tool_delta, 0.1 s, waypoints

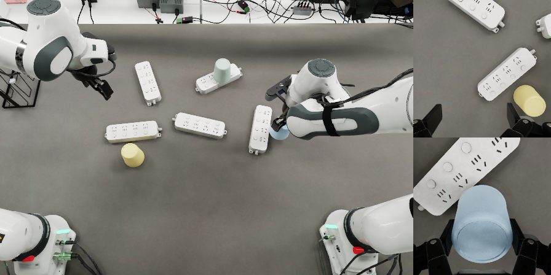R 309 923 449, 0 100 1, 80 0 59, 68. L -352 792 502, -1 100 0, 83 1 -56, 88. Camera 1034, 2 92 39, 100 -2 0

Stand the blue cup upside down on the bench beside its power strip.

R459518520500499499459 L500500501499500500501
